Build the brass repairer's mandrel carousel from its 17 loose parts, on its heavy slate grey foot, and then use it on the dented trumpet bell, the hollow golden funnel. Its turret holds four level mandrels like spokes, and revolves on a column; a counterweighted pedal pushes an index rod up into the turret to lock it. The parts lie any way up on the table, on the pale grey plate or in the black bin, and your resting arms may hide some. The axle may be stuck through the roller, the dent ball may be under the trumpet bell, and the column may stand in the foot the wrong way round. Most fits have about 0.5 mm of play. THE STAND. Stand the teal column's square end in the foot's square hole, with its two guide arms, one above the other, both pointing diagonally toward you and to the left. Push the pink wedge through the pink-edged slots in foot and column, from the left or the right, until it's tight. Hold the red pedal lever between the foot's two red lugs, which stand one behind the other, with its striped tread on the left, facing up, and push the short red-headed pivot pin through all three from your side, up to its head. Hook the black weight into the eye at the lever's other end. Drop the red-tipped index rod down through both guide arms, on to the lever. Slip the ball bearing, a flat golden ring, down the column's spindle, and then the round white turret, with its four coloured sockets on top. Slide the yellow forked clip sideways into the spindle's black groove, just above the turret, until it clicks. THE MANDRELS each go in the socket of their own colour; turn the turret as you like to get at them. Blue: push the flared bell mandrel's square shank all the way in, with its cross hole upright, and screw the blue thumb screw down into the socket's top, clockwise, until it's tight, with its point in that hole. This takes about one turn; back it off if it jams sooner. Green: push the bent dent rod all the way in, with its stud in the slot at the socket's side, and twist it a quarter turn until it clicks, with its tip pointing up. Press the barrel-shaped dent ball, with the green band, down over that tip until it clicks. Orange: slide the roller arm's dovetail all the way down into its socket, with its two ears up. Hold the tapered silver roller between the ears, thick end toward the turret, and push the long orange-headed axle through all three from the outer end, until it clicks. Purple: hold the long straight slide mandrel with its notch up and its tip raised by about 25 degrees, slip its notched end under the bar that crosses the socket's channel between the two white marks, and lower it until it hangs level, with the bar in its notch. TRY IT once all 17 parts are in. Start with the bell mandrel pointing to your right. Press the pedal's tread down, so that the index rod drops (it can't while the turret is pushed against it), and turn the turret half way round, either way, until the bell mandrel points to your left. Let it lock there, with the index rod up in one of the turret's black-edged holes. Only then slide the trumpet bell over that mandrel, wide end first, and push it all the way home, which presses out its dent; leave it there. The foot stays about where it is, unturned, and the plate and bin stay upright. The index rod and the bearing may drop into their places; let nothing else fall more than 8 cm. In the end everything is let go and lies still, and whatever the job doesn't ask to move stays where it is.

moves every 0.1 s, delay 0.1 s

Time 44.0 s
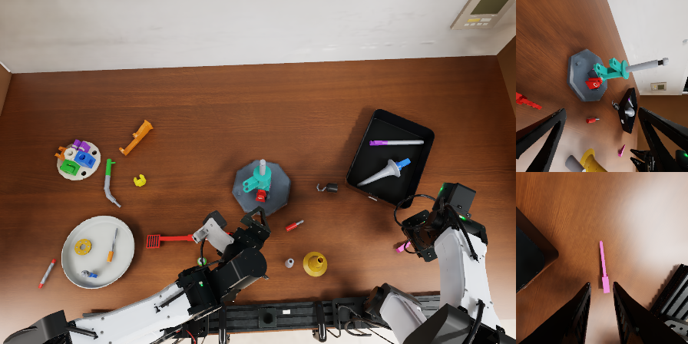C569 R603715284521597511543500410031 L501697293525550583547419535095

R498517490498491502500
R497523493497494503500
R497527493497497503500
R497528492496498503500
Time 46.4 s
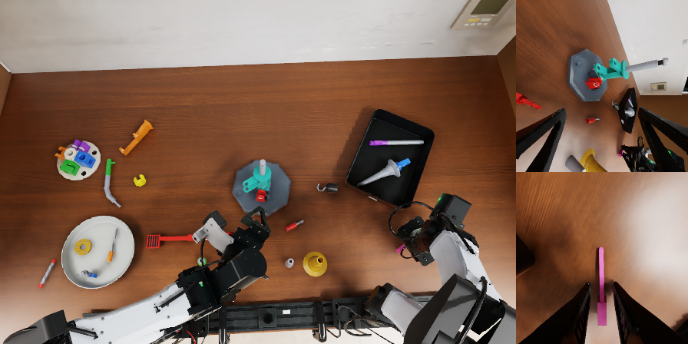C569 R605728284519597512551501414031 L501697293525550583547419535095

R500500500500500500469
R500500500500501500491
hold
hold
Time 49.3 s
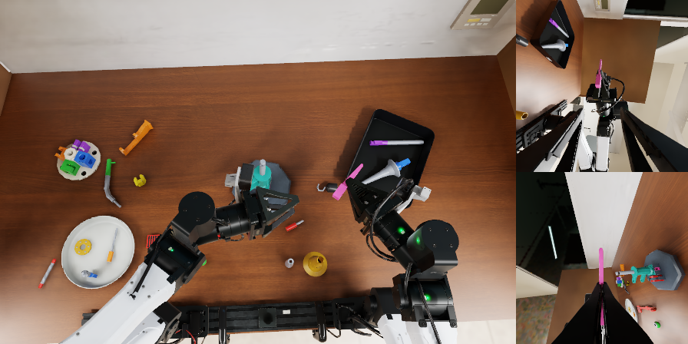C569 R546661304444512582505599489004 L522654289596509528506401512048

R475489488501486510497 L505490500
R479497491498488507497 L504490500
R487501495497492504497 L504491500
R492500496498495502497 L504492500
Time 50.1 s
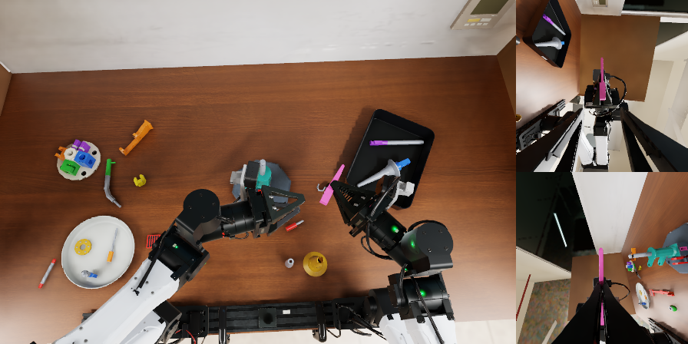C569 R538657301432504573494599489004 L524652289596508527505401510048

R497498497
R498498498
hold
hold
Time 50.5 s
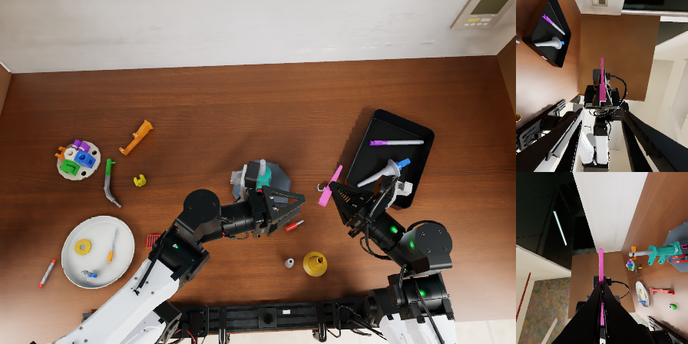C569 R537657301430504572494599489004 L524652289596508526505401510048

hold
hold
L509500503
L517500505500499500500
L518502506
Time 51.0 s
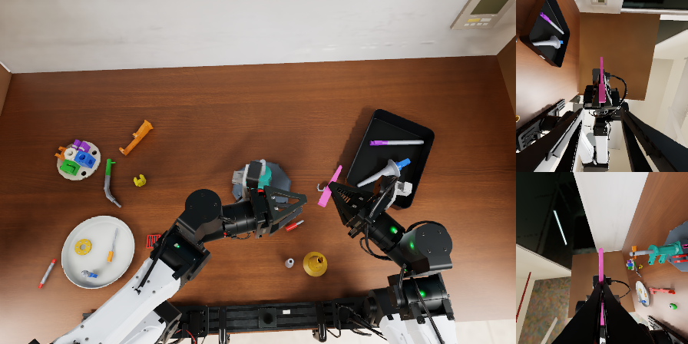C569 R537657301430504571494599489004 L526651289596507525505401509048

L515503507499497500500
L512501508499496500500
L511501507499497500500
L509501507499497500500
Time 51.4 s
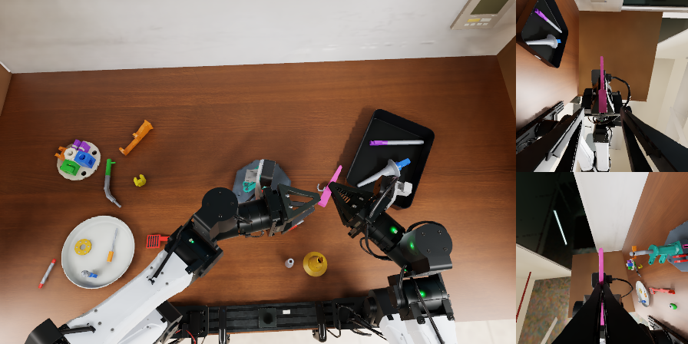C569 R537657300430503571494599490004 L531652290596507526505401509048

L506501505
L505501504
L506501504
L508501504
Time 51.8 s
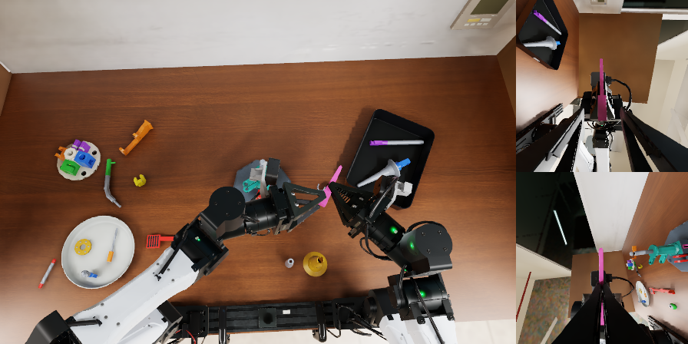C569 R537657300430503571494599490004 L534652291596507527505400508048

L507502504
L504501503
L502501502
hold
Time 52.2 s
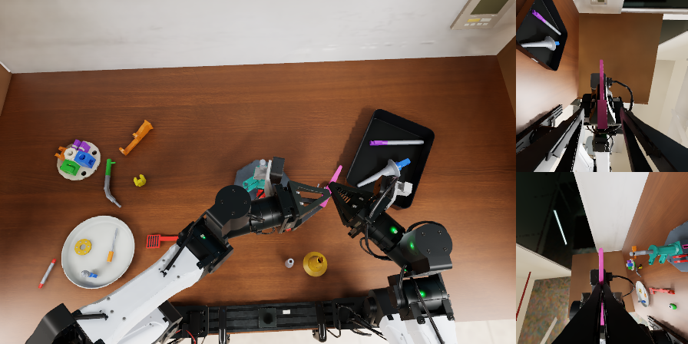C569 R537657300430503571494599490004 L536652292596507528505400508048

hold
hold
hold
L500501501498499500460
L500500501498499500460
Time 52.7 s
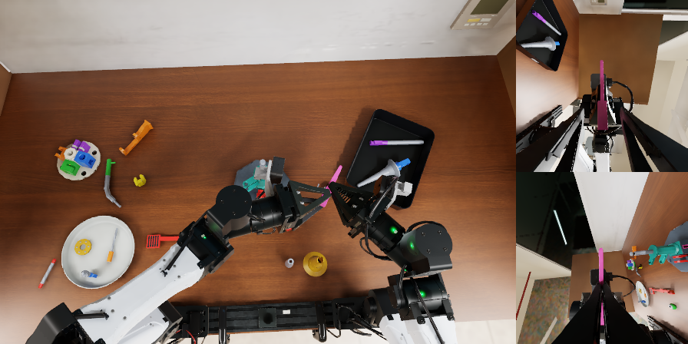C569 R537657300430503571494599490004 L536652292596508528505401509038

L500500500499500500474
L500500500499500500490
L500500500499500500490
L500500500499500500490
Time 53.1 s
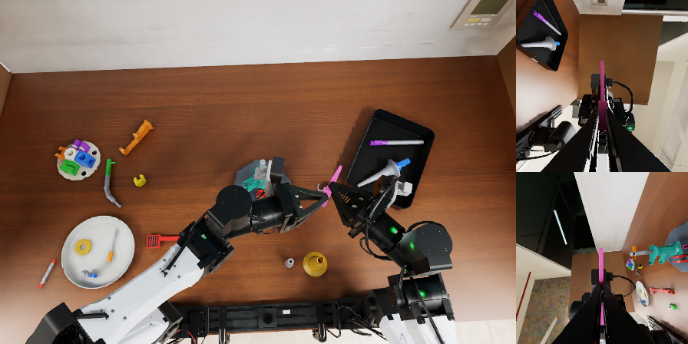C569 R537657301430503572494599490004 L536652292596508528505401509010

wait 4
R501500500500500500514
R501500500500500500511
R501500500500500500507
hold
hold
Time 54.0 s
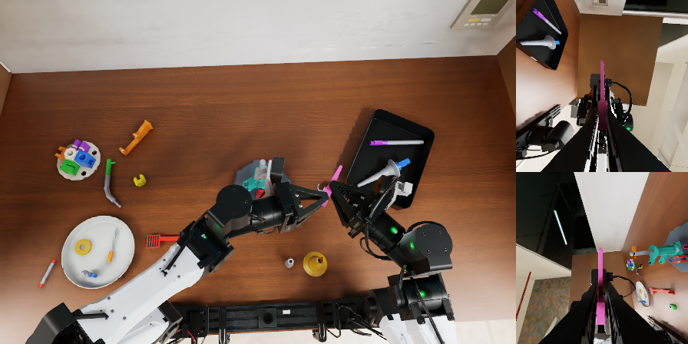C569 R537657300430503572494599490015 L536652292596508528504401511010

hold
hold
hold
hold
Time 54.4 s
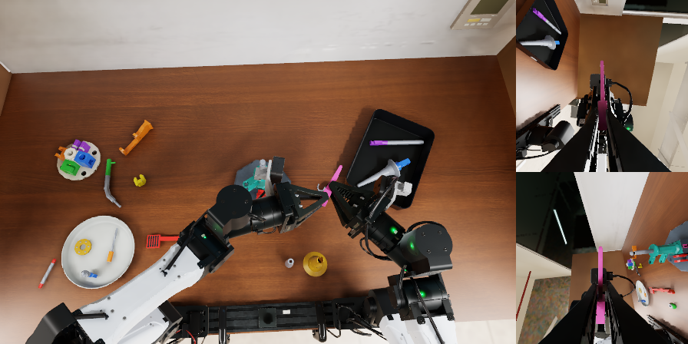C569 R536657300430503571494599490015 L536652292596508528504401511010

hold
R502504488498495500500 L497508513502499509491
R503507476496490500500 L494515526502499518491
R508502470499490500500 L488508542509498523491
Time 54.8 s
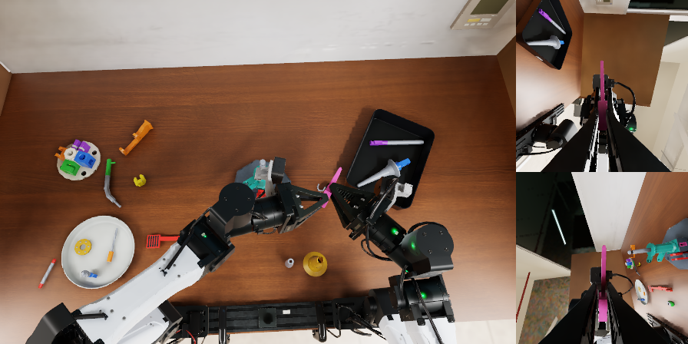C569 R538658299429505570495599487015 L536655293595515528512402513010

R509496469502491500500 L482500553515499523491
R511496472507493497540 L476495556521504523491
R511497474510495493540 L471497556524508524491
R513500480517501484528 L464506553525514526491
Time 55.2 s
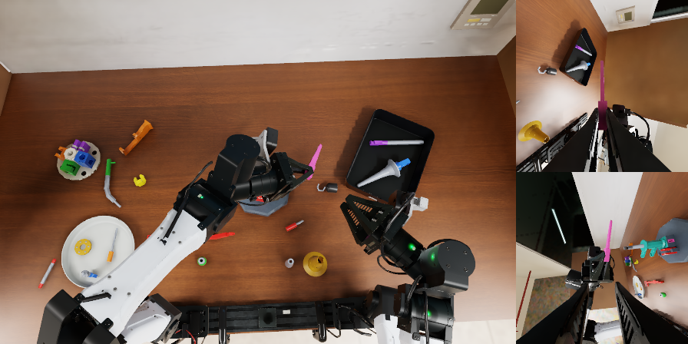C569 R544658292429505571496599489045 L530659310585541533541409509010

R515501485523506476510 L461512550525518527491
R510502493529505468505 L458517543526524525491
R504504500531503462500 L458521538526528523491
R499509506529500458500 L458525530525532520491
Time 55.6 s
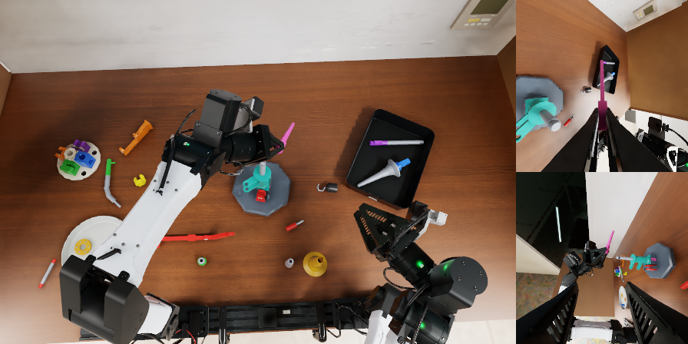C569 R551661289437505577517598507064 L515666326573561529566426488010

R498514512527500456500 L460528525524534518491
R499517517525500455500 L462530519523537514491
R500520521523501455500 L464531515523539511491
R500521523521501455500 L465533511523540507491
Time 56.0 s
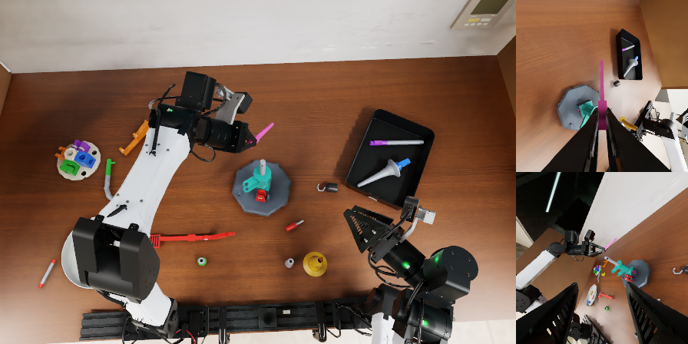C569 R548666291435511575552579533064 L500678333566573517572445457010

R500522523521500455500 L467534508523541505491
R499522523520499455500 L469534504523542501491
R498521522520498455500 L471534502523542499491
R496520521520496456500 L473535499524542495491
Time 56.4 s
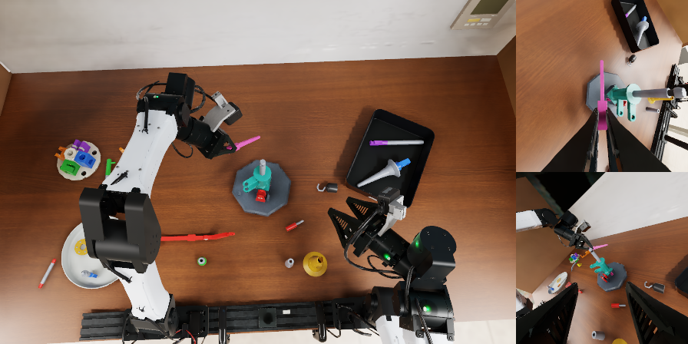C569 R545674297437525573575544550064 L487692334564577503552460425010

R497518521521495456500 L475536496525541492491
R495518519521494457500 L478537493526540489491
R494517518521493458500 L479538491526539488491
R493515517521493458500 L483540487522534487491
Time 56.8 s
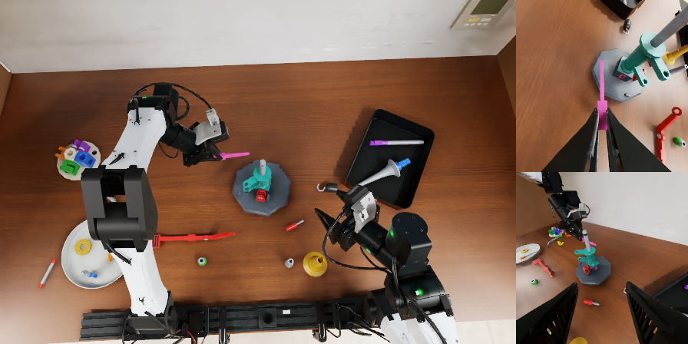C569 R541681301441536572577500563064 L476705333566575494516478404010

R492516517520492459500 L485543484518528487491
R491514517521492459500 L499535480512520488491
R490511516522491460500 L511525479508514489491
R489509515523491460500 L519512482503507491491
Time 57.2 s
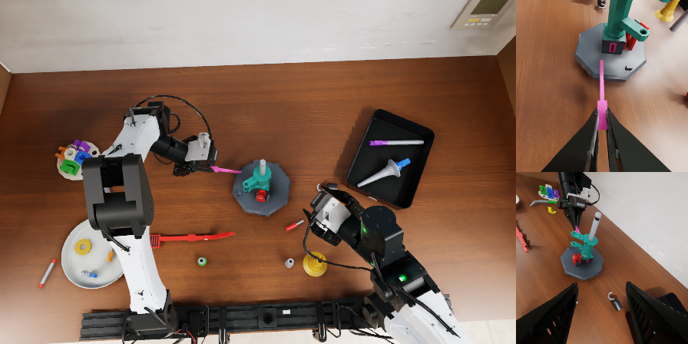C569 R535687304446544572559459569064 L470718330569571487487495401010

R488509515523491461500 L522504485500503493491
R486508514523491461500 L522499487498501494491
R485508513523491461500 L518496489497500495491
R483507512524492462500 L512493492497499495491
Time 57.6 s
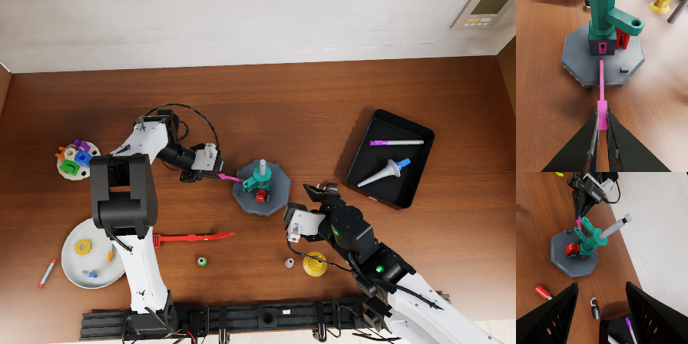C569 R528691307453547574526427563064 L475721327570569485480499402010

R481505511524492463500 L508493494498498496491
R481508508523492465500 L506493495498497496491
R480508507522492466500 L506493495498497496491
R482511506519494470500 L506492495498497496491
